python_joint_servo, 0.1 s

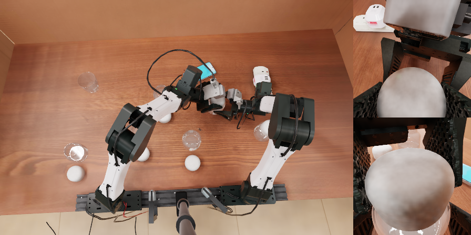R joints -13 121 57 -13 -73 -79, 369 -178 49, 29 91 -29, 95 -30 3, 76. L joints -38 128 87 -5 40 37, 370 -171 88, 2 -84 -54, -100 0 -4, 61. Camera 4 4 930, 33 0 -94, -5 -100 -1
right.servo_j([-0.235, 2.118, 0.991, -0.235, -1.269, -1.387])
right.gripper.move(0.076)
left.servo_j([-0.671, 2.238, 1.520, -0.079, 0.704, 0.644])
left.gripper.move(0.061)

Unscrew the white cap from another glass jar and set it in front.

right.servo_j([-0.232, 2.125, 0.997, -0.248, -1.272, -1.376])
right.gripper.move(0.062)
left.servo_j([-0.752, 2.115, 1.324, 0.139, 0.401, 0.278])
left.gripper.move(0.047)
